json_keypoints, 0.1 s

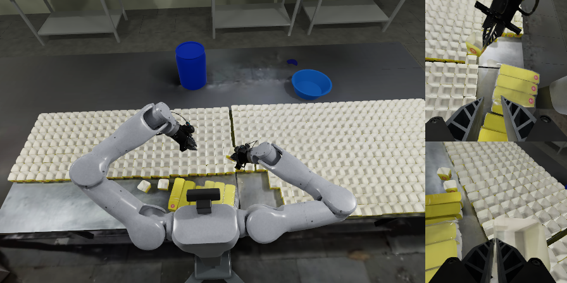R 376 -131 288, 39 57 -72, 88 -47 10, 1. L 361 49 420, -8 -53 -84, -99 -4 12, 21. Camera -189 -34 1304, 55 0 -84, -4 -100 -2
{"right": {"points": [328.9, -199.5, 373.8, 367.1, -125.8, 286.6, 385.2, -135.5, 288.7]}, "left": {"points": [370.1, 113.3, 520.6, 340.3, 48.5, 421.9, 381.1, 50.1, 417.1]}}

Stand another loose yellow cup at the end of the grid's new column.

{"right": {"points": [301.9, -255.0, 305.1, 357.3, -192.5, 218.3, 371.2, -206.8, 219.1]}, "left": {"points": [370.2, 113.3, 520.7, 340.0, 48.5, 422.0, 381.4, 50.1, 417.1]}}
